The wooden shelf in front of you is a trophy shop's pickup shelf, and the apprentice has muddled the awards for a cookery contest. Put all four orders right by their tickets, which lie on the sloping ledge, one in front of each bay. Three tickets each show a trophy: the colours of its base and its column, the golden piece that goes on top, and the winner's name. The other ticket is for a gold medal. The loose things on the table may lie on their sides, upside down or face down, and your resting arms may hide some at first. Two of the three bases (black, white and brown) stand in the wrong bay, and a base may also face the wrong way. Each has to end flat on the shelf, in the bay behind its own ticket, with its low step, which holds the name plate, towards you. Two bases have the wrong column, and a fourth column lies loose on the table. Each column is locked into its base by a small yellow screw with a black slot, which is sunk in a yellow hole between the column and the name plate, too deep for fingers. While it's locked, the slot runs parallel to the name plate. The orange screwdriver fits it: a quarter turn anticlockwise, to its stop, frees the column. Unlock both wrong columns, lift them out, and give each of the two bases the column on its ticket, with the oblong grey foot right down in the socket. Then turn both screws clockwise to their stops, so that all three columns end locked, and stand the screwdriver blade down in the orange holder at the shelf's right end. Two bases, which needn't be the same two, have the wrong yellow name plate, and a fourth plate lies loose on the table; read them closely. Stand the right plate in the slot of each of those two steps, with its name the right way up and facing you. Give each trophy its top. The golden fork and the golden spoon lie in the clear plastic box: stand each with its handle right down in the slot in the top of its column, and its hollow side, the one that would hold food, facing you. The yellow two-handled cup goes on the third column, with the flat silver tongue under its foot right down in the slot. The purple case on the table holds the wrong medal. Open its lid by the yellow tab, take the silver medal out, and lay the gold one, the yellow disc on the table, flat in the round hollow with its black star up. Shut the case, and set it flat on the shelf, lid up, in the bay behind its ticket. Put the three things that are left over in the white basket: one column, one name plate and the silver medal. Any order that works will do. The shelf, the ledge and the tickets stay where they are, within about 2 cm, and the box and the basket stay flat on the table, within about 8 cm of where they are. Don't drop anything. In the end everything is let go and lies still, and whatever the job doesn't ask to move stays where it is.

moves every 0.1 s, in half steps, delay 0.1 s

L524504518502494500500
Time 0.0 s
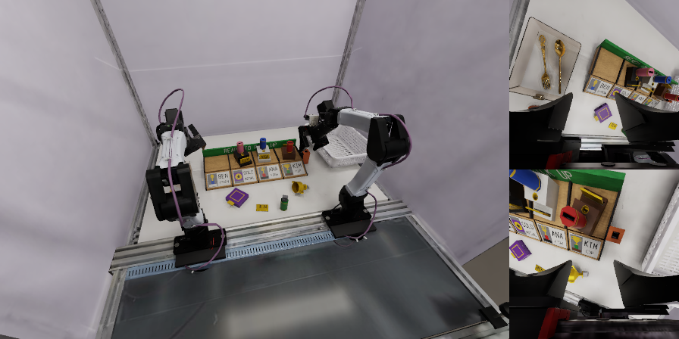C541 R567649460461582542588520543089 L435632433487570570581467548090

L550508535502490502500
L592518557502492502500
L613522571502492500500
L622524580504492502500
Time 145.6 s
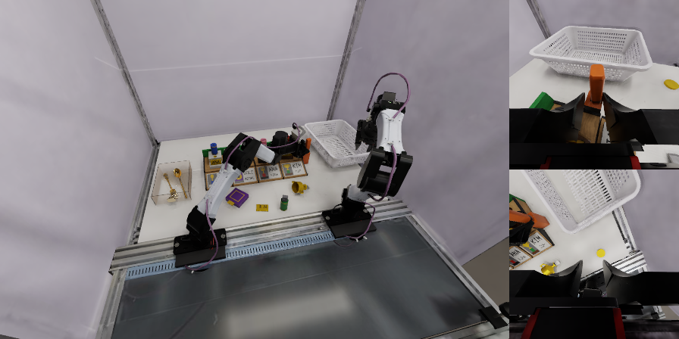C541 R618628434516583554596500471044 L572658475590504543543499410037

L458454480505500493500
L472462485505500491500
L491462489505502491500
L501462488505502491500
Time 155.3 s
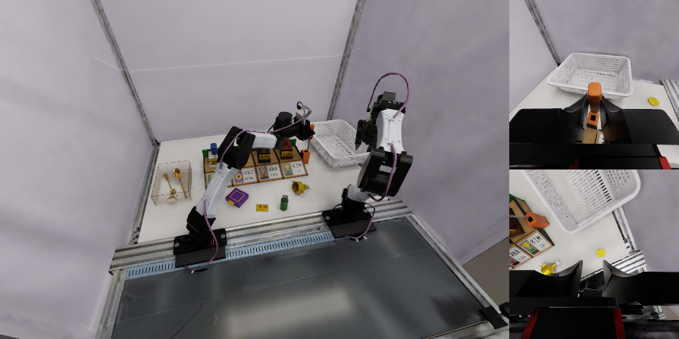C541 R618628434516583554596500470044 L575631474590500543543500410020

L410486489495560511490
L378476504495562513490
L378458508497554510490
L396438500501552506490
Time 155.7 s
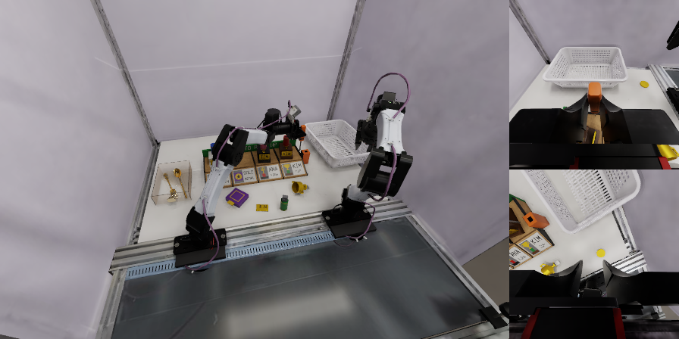C541 R618628434516583554596500470044 L563633477597505523523499403020

L434442486502542504490
L460458480500534504490
L482484476494526505490
L488500481492518505490
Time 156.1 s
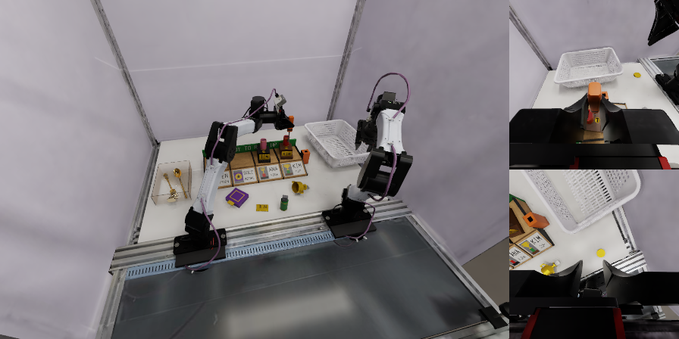C541 R618628434516583554596500470044 L551623480600504509509504400020

L491506487492514505490
L489510493492510505490
L490514501492508503490
L489520507494506503490
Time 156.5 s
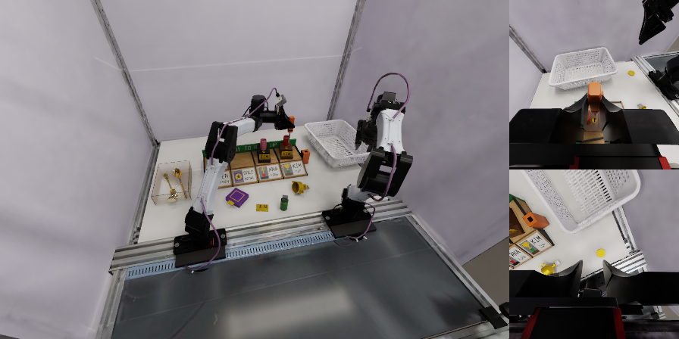C541 R618628434516583554596500470044 L551623477600505503502504400020

L489534513494504503490
L488544517494502503490
L489532515
L489516509
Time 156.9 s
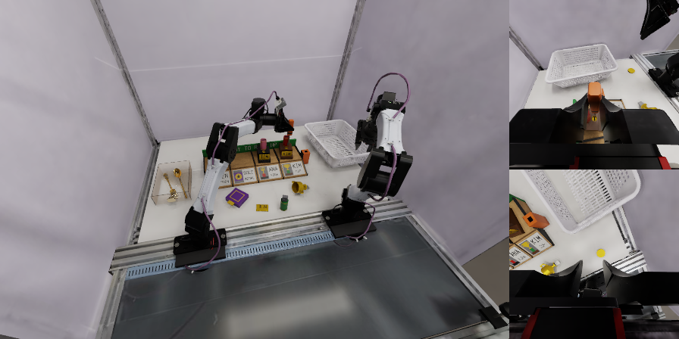C541 R618628434516583554596500470044 L551630479600506502501502400020

L488502505
L490494503
L490496503
L488496503
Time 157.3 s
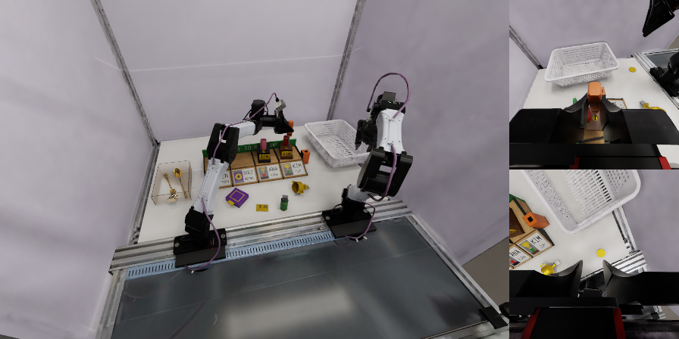C541 R618628434516583554596500470044 L551630479600506502501502400020

L490496503
L492498503
hold
L502506496
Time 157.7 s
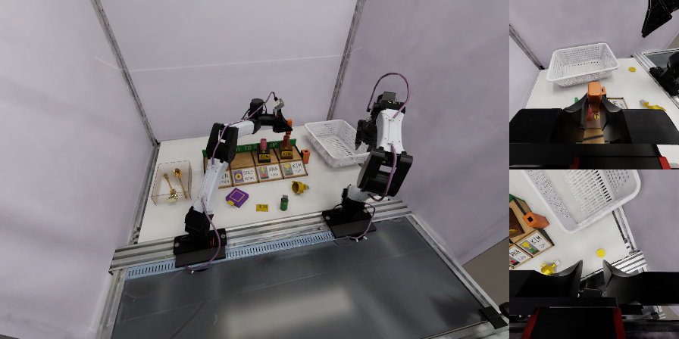C541 R618628434516583554596500470044 L549629480600505501501503400020

L504508496
L504508498
L504506498
L504502498
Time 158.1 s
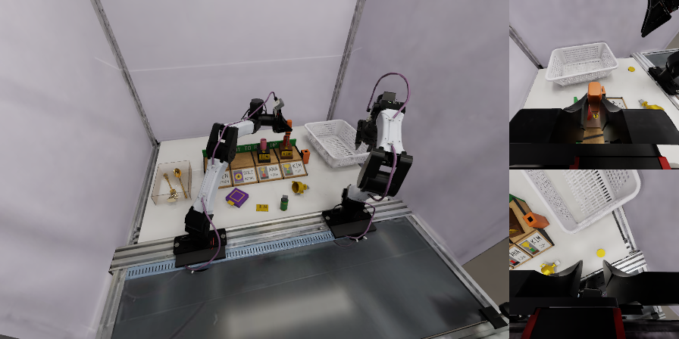C541 R618628434516583554596500470044 L549630480600506501501501400020

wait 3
L500502498500504500490
L497508494500508500490
L498514496500508500490
L500518496500508500490
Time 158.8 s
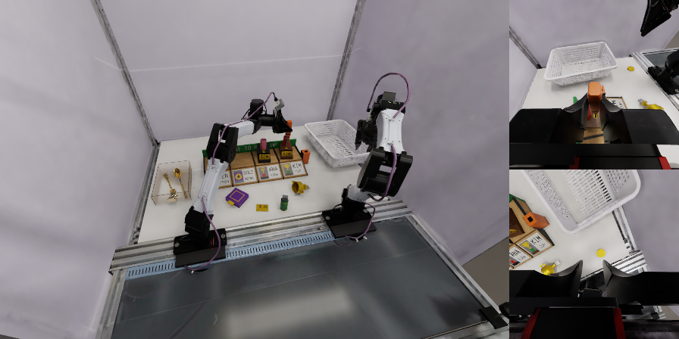C541 R618628434516583554596500470044 L549630479600506499499501400020

L500514496
L500506498
hold
L498496500
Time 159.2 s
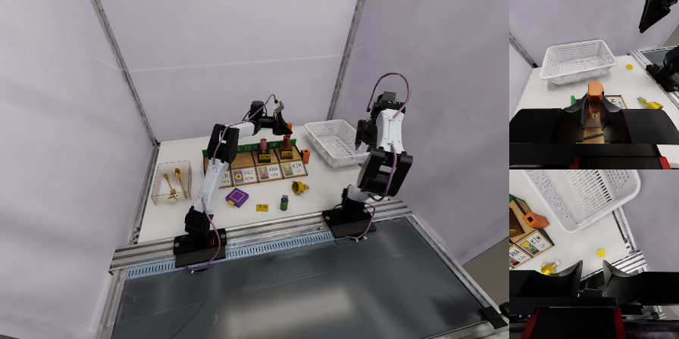C541 R618628434516583554596500470044 L550633479600506497497500400020

hold
hold
hold
hold
hold
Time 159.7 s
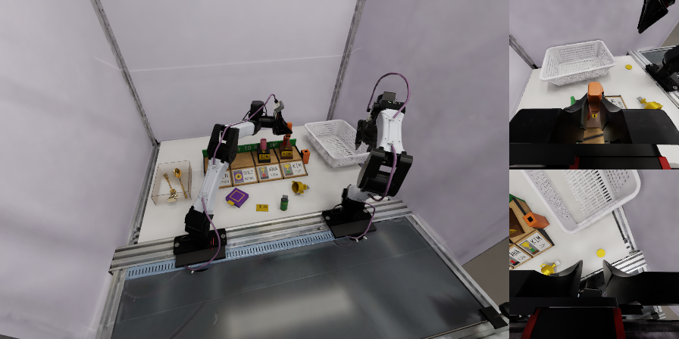C541 R618628434516583554596500470044 L550632479600506496496500400020

hold
hold
hold
hold
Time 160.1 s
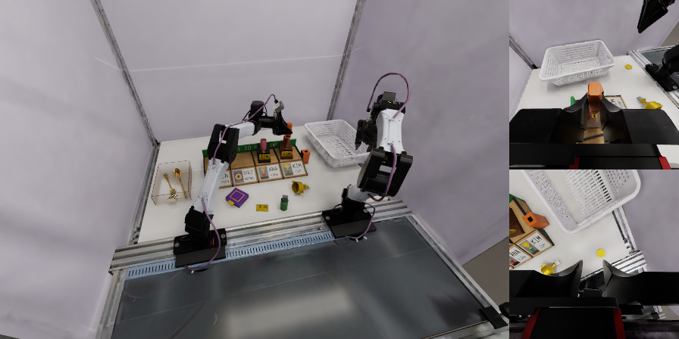C541 R618628434516583554596500470044 L549633479600506496496500400020

hold
hold
L498500504
hold
hold
hold
hold
hold
L500500498
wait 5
L500500496
L498500496
L498500496
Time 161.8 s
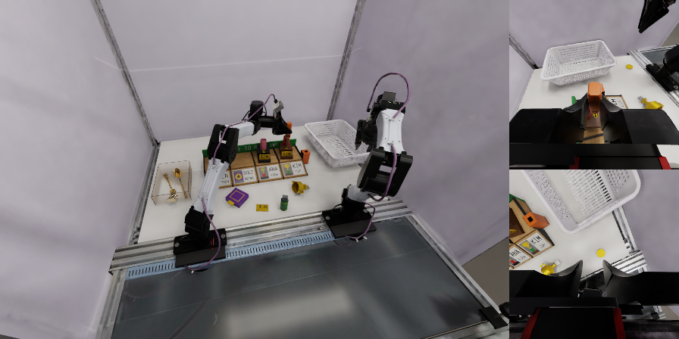C541 R618628434516583554596500470044 L549632479600506496496501400020

L498502496
L498502496
L500498496
L500494498
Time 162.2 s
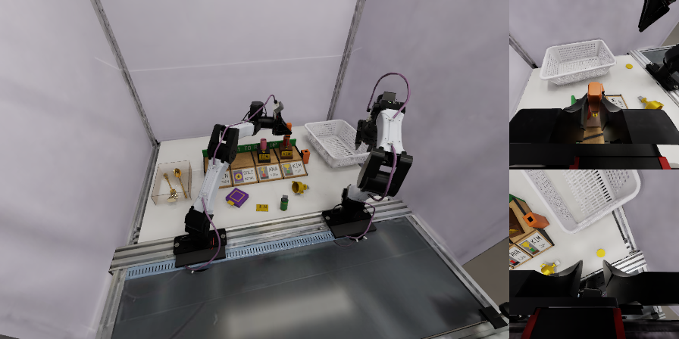C541 R618628434516583554596500470044 L549634479600506496496500400020

L500490498
L500490498
L500490498
L500490498
L500492498
L500490498
L500490498
L500490500
L500490500
L500492500
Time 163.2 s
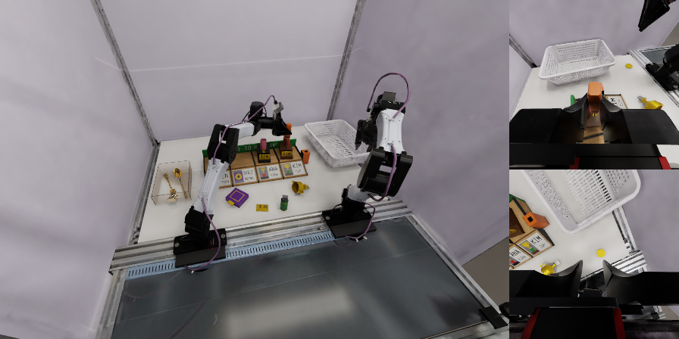C541 R618628434516583554596500470044 L549634479600506496496500400020

L500494500
L500496500
hold
hold
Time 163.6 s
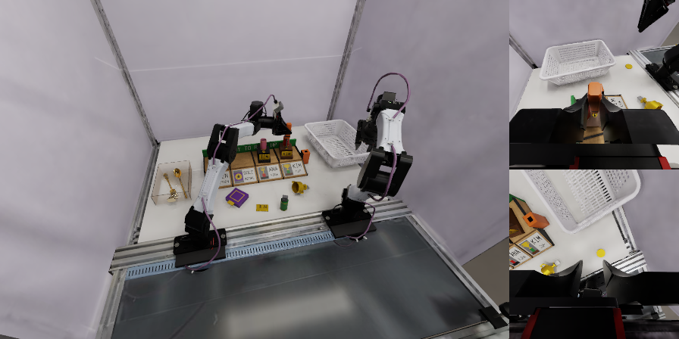C541 R618628434516583554596500470044 L549633479600506496496500400020

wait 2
L500504500
L500508502
L500514502
L500522500
L500520500
L500520500
L500514502
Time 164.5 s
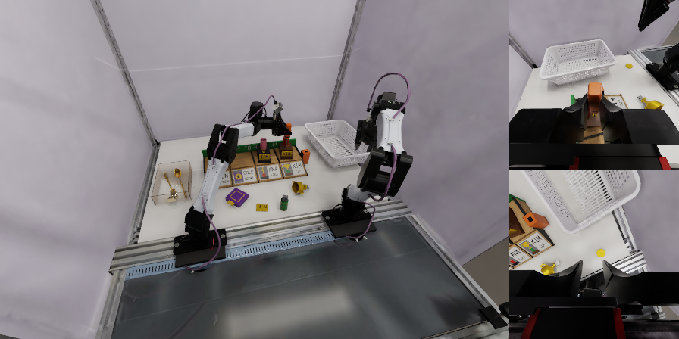C541 R618628434516583554596500470044 L549634479600506496496501400020

L500512502
L500512502
L500512502
L500512502
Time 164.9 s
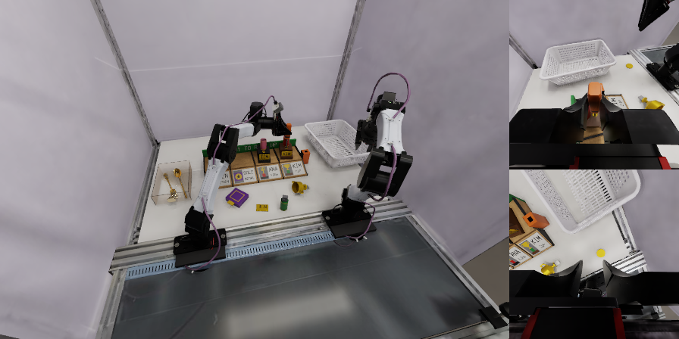C541 R618628434516583554596500470044 L549634479600506496496501400020

L500512500
L500512500
L500512502
L500508502
L500506502
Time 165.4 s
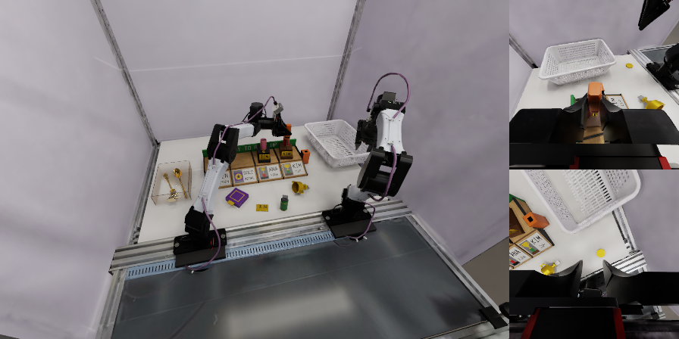C541 R618628434516583554596500470044 L549635479600506496496501400020

L500506502
L500506502
L500506502
L500506502
L500506502
L500506502
L500504502
L500504502
L500504502
L500504502
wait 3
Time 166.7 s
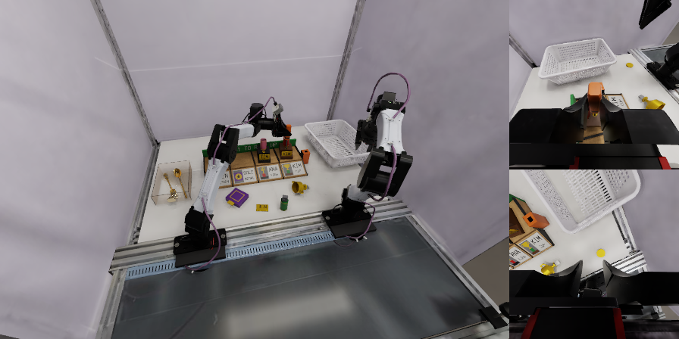C541 R618628434516583554596500470044 L549636479600506496496501400020

L500496500
L500496500
L500494504500492500490
L503494508500484500490
L501494510500476500490
L501494510500470498490
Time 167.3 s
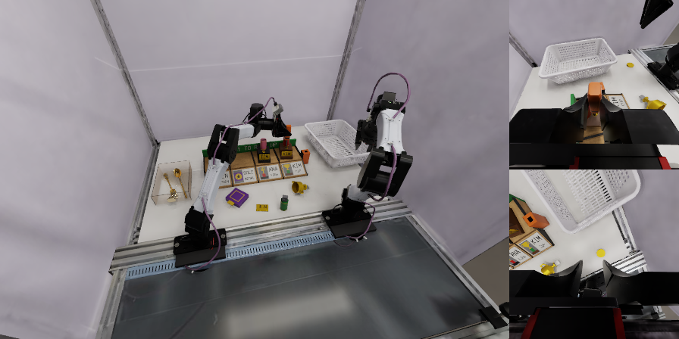C541 R618628434516583554596500470044 L549636479600506497497501400020

L499490512500464500490
L499490514500458500490
L496490518500452500490
L494490521500446498490
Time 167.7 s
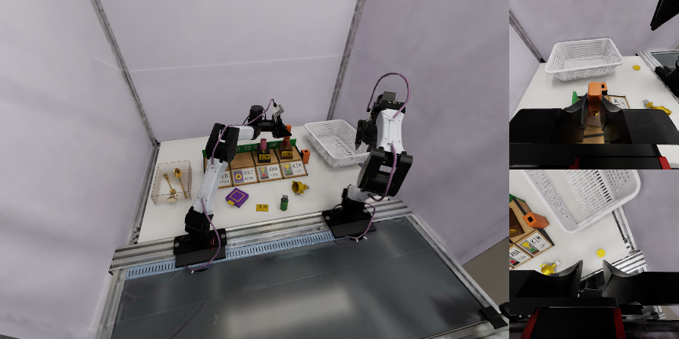C541 R618628434516583554596500470044 L549636480599506509509500400020

L490490525500438498490
L487490527502432498490
L481490530502424498490
L475490533502418498490
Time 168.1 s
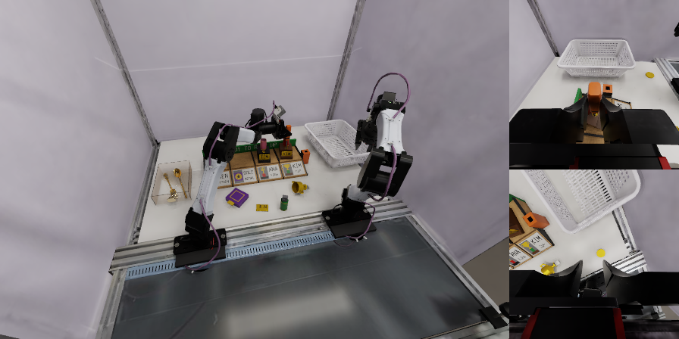C541 R618628434516583554596500470044 L549636481595506531532499405020

L469490533502412498490
L465490532502408498490
L461492528502404498490
L454494525500402498490
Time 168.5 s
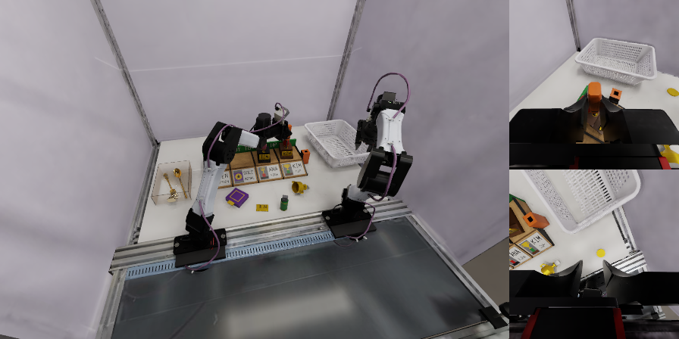C541 R618628434516583554596500470044 L549636483576507564564500424020

L450494519500400498490
L447496513498400498490
L445496509498402498490
L446498505498406498490
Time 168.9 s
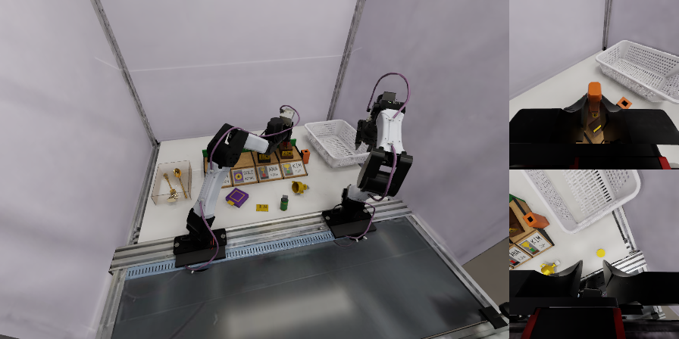C541 R618628434516583554596500470044 L548636484550507587587501450020

L452498505498412498490
L456498504500414496490
L458498500500422496490
L462498498500426496490
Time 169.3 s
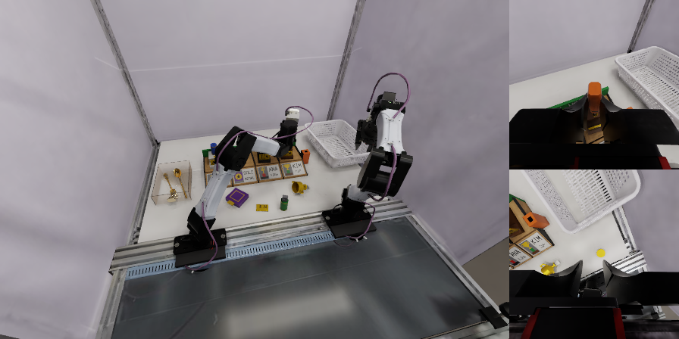C541 R618628434516583554596500470044 L546636484516507598599502484020

L465498493500434496490
L471498491500440496490
L473496489500448496490
L477496488500454496490
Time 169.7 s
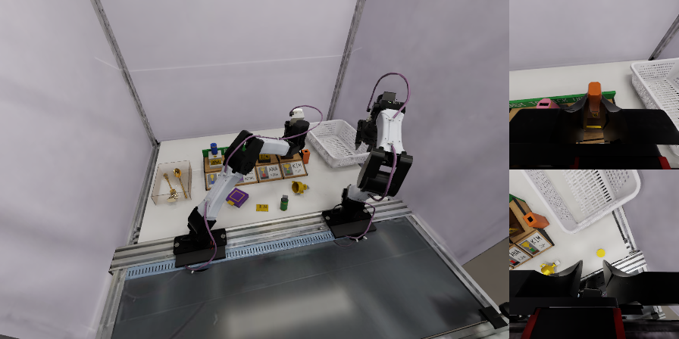C541 R618628434516583554596500470044 L545636485486507599599501514020

L479496488500458498490
L481496488502462498490
L485496487502468498490
L489494487502472498490
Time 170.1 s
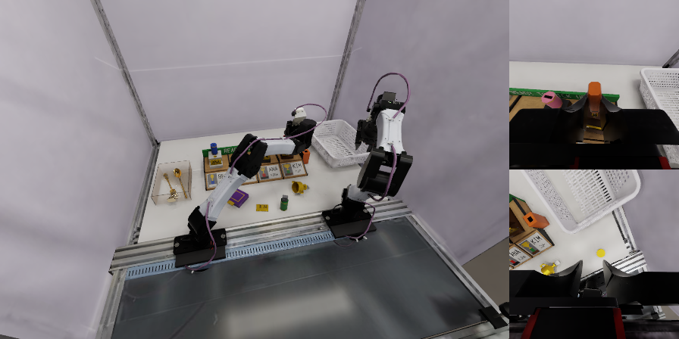C541 R618628434516583554596500470044 L544636485472507596596501528020

L489494487500478498490
L491494487500484500490
L489496487500488500490
L489496487502490500490
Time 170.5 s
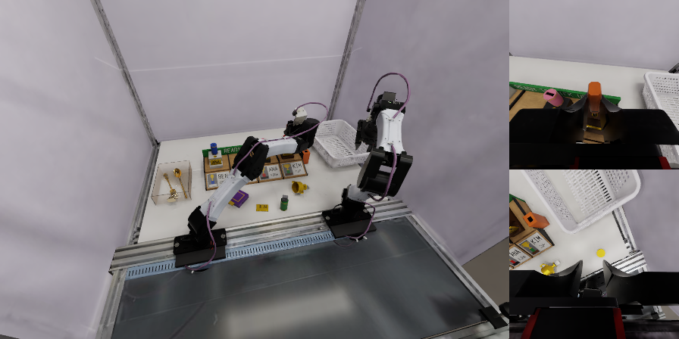C541 R618628434516583554596500470044 L544636485467507594594500534020

L489496487502490500490
L491496487502492502490
L491496489502492502490
L491496491500494502490
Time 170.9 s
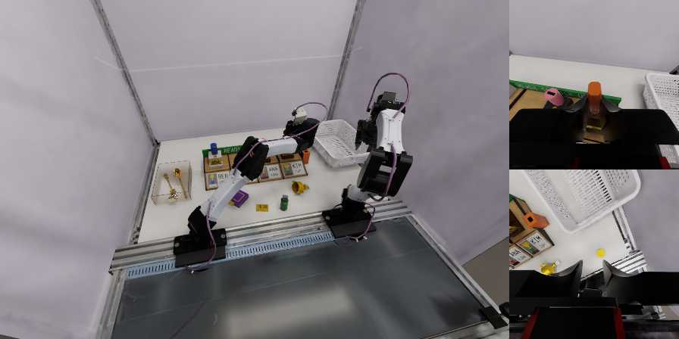C541 R618628434516583554596500470044 L543636485464507593593499536020

L493498493
L496500496
hold
hold
